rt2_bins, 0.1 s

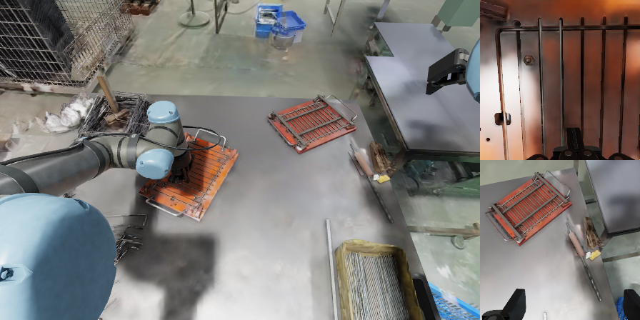R 544 -421 485, 47 -9 -88, -19 -98 0, 88. L 601 168 43, 0 0 -100, 94 -35 0, 0. Camera 159 -50 768, 60 4 -80, 6 -100 0

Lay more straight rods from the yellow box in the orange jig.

0 128 128 128 128 128 128 0 125 122 144 128 128 125 184
